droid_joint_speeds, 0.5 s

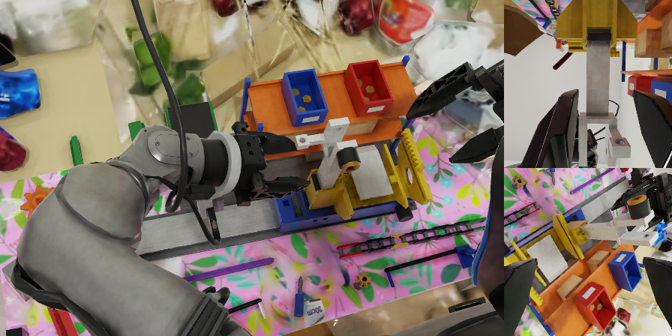R joints -94 -85 102 8 10 -63 30, 238 -125 215, 0 68 -74, 44 66 61, 80. L joints -91 51 -129 19 97 36 45, 273 9 140, -3 -90 -43, 100 -3 0, 41. Camera 20 194 715, 40 -21 -89, -28 -95 10

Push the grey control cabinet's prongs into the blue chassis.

[0.00, 0.00, 0.00, 0.00, 0.00, 0.00, 0.00, 0.02, 0.27, 0.39, -0.07, -0.41, -0.04, 0.22, -0.49, 0.48]
